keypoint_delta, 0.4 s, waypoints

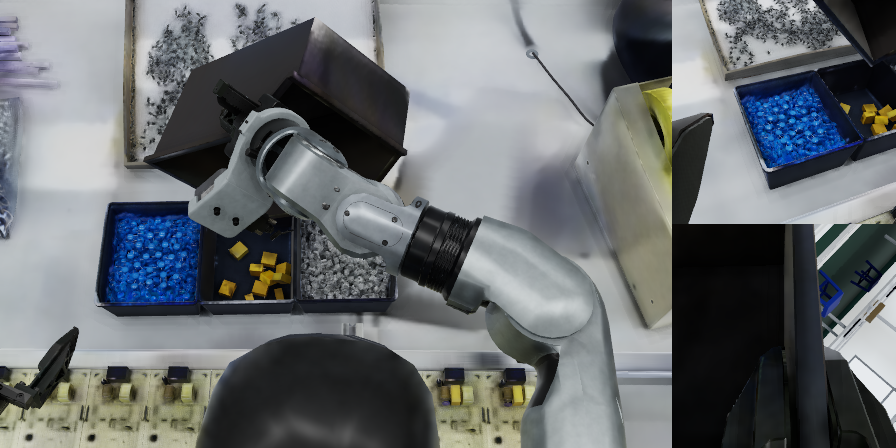R -98 593 412, -44 56 71, -68 -72 14, 8. L -283 664 235, 36 28 89, 93 -5 -37, 82. Camera 882, -1 89 45, 100 1 0

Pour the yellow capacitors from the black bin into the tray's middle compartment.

R512488512508504501522514505 L500500500
